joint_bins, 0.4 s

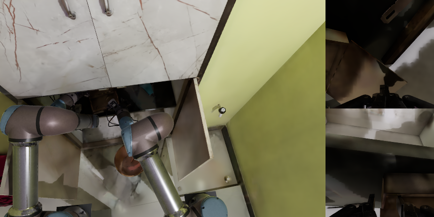R joints 114 -17 89 -214 -97 6, 693 104 799, 77 20 -60, -25 97 0, 39. L joints 84 -27 97 -216 -104 41, 783 290 885, 76 -34 -55, 60 68 42, 0. Camera 52 -32 2183, 38 -10 -92, -9 -99 7

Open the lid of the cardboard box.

128 130 125 129 128 128 114 128 128 128 128 128 128 1
